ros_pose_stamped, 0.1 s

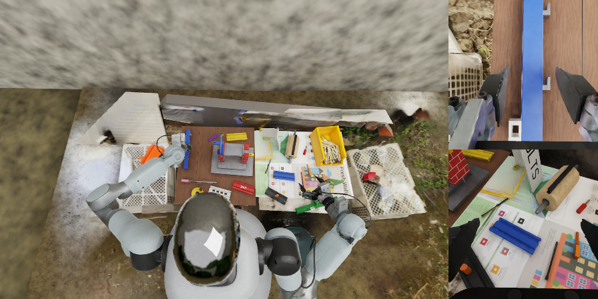R 302 -436 216, 75 34 -57, 40 -92 -2, 92. L 538 216 47, 50 -1 -87, 2 -100 3, 44. Camera 63 -34 1337, 33 1 -94, 3 -100 0
right_pose: {position: {x: 0.3023, y: -0.4364, z: 0.2156}, orientation: {x: -0.870, y: -0.174, z: -0.451, w: 0.103}}
right_gripper: {position: 0.0922}
left_pose: {position: {x: 0.5376, y: 0.2159, z: 0.0466}, orientation: {x: 0.967, y: 0.015, z: 0.256, w: 0.009}}
left_gripper: {position: 0.0444}

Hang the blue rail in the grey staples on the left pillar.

left_pose: {position: {x: 0.5418, y: 0.2140, z: 0.0402}, orientation: {x: 0.966, y: 0.014, z: 0.257, w: 0.011}}
left_gripper: {position: 0.0441}
